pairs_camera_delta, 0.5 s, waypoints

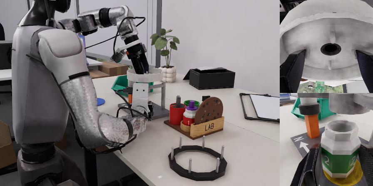R 11 37 840, 11 -24 97, 99 4 -10, 44. L 15 -68 816, 39 91 16, 24 -27 93, 63. Camera 327, 0 -96 -29

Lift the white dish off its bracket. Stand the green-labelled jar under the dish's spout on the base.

R: position x=+5 y=+4 z=-1 rotation rx=-0.9 ry=+0.8 rz=-0.1 grip=-44 | L: position x=+0 y=+0 z=+0 grip=-13
